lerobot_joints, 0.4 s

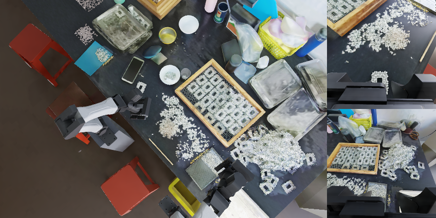R joints 1 72 71 -41 0 -1, 336 -300 214, 74 2 -67, 3 -100 1, 74. L joints -9 72 31 -22 25 38, 231 221 14, 34 -48 -81, -80 -60 2, 60. Camera 141 -60 1320, 15 16 -98, 73 -68 0
{"right_j1.pos": 0.9, "right_j2.pos": 72.3, "right_j3.pos": 70.5, "right_j4.pos": -40.8, "right_j5.pos": -0.4, "right_j6.pos": -1.0, "right_grip.pos": 100, "left_j1.pos": -8.7, "left_j2.pos": 72.0, "left_j3.pos": 31.3, "left_j4.pos": -22.4, "left_j5.pos": 25.4, "left_j6.pos": 38.0, "left_grip.pos": 81}

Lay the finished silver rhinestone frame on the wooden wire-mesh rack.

{"right_j1.pos": 0.9, "right_j2.pos": 72.3, "right_j3.pos": 70.5, "right_j4.pos": -40.8, "right_j5.pos": -0.4, "right_j6.pos": -1.0, "right_grip.pos": 100, "left_j1.pos": -8.9, "left_j2.pos": 73.2, "left_j3.pos": 31.5, "left_j4.pos": -21.0, "left_j5.pos": 23.9, "left_j6.pos": 37.2, "left_grip.pos": 47}
